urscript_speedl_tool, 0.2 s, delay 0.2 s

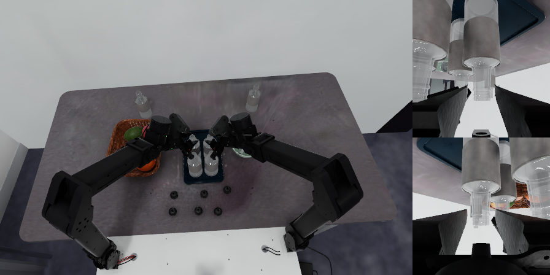R 6 776 462, -67 60 43, -54 0 -84, 38. L -61 774 460, 63 60 49, -60 -1 80, 38. Camera 920, -1 86 51, 100 1 0

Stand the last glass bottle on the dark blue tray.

speedl(in_tool([-0.020, 0.003, -0.079, 0.02, 0.03, 0.01]), a=5) # right
rq_move(141) # right
speedl(in_tool([-0.020, 0.001, -0.082, -0.03, 0.02, -0.04]), a=5) # left
rq_move(142) # left
